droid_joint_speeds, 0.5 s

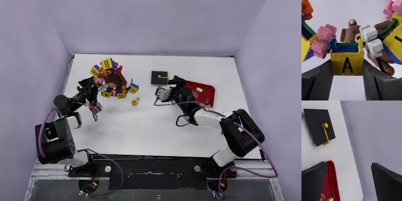R joints 31 90 38 39 5 -66, 407 -108 161, 87 44 -21, 35 -26 90, 69. L joints 19 84 26 70 66 67, 370 280 222, 67 -74 7, -11 -19 -97, 43. Camera -172 12 949, 52 0 -86, -1 -100 0

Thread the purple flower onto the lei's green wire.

[-0.84, -0.35, -0.14, -0.65, -0.63, 0.06, 0.19, 0.00, 0.00, 0.00, 0.00, -0.01, 0.00, 1.00]
